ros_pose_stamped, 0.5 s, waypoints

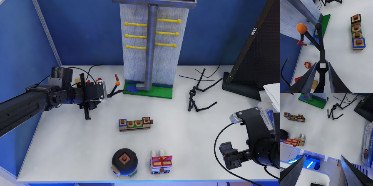R 219 -275 215, 55 13 -82, 24 -97 0, 87. L 476 134 121, 47 -61 -64, -86 -15 -49, 28. Camera -2 2 703, 65 -3 -76, -3 -100 1
right_pose: {position: {x: 0.2193, y: -0.2754, z: 0.2149}, orientation: {x: -0.948, y: -0.113, z: -0.296, w: 0.035}}
right_gripper: {position: 0.0872}
left_pose: {position: {x: 0.4761, y: 0.1335, z: 0.1211}, orientation: {x: 0.630, y: -0.651, z: 0.421, w: 0.049}}
left_gripper: {position: 0.0277}

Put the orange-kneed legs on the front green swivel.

right_pose: {position: {x: 0.2239, y: -0.2681, z: 0.2237}, orientation: {x: -0.945, y: -0.132, z: -0.294, w: 0.049}}
right_gripper: {position: 0.0472}
left_pose: {position: {x: 0.4556, y: 0.0898, z: 0.1700}, orientation: {x: 0.465, y: -0.697, z: 0.546, w: -0.019}}
left_gripper: {position: 0.0000}
